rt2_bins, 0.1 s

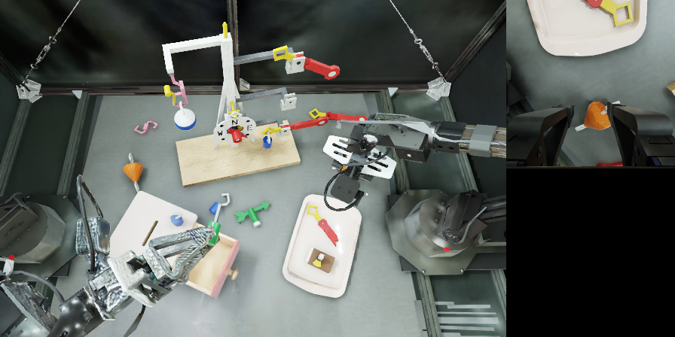R 134 -276 74, 3 -7 -100, 48 87 -5, 37. L -90 23 371, 62 -79 0, 0 0 -100, 16. Camera -196 -27 821, 42 -2 -91, -2 -100 1

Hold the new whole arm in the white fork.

0 149 121 128 142 136 97 104 128 128 128 128 128 128 250
